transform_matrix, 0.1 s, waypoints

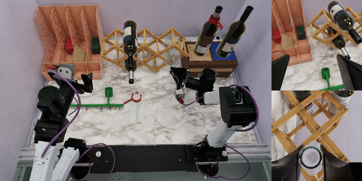R 391 -154 142, 41 91 -8, 1 8 100, 29. L 250 256 339, 98 -20 0, -20 -98 0, 86. Camera -170 42 941, 49 -1 -87, -1 -100 0
right matrix: -0.913 0.010 0.407 0.391 0.406 0.084 0.910 -0.154 -0.025 0.996 -0.081 0.142; gripper: 0.029
left matrix: -0.001 -0.198 0.980 0.250 -0.002 -0.980 -0.198 0.256 1.000 -0.002 0.001 0.339; gripper: 0.086

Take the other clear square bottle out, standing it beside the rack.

right matrix: -0.905 -0.108 0.411 0.361 0.402 0.092 0.911 -0.154 -0.136 0.990 -0.040 0.192; gripper: 0.000
left matrix: 0.000 -0.194 0.981 0.250 0.002 -0.981 -0.194 0.256 1.000 0.002 0.000 0.339
